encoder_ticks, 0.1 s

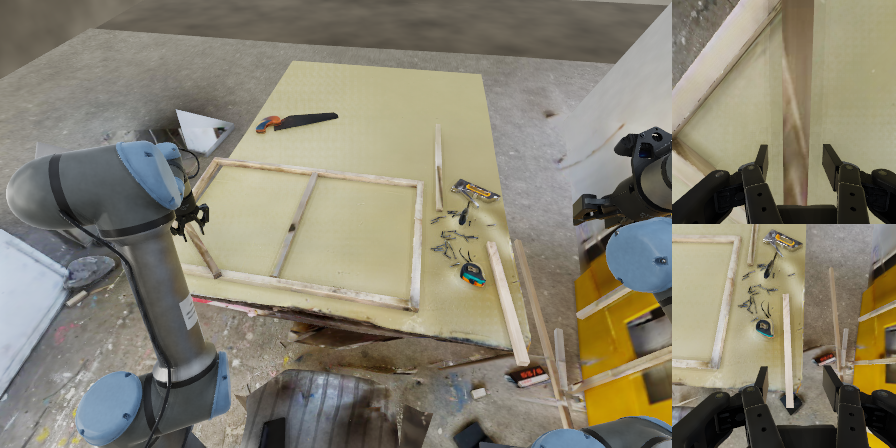R joints -72 -54 -111 -78 83 16, 372 -455 426, 46 1 -89, 0 -100 -2, 53. L joints -65 -118 -102 -54 91 -18, 577 528 26, -8 -1 -100, 67 -74 -4, 52. Camera -177 -31 935, 68 8 -72, 12 -99 0
1227,1429,781,1165,2990,2225,53,1310,707,887,1428,3087,1841,52

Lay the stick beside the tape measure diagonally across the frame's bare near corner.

1227,1429,781,1165,2990,2225,52,1310,722,895,1410,3087,1841,56
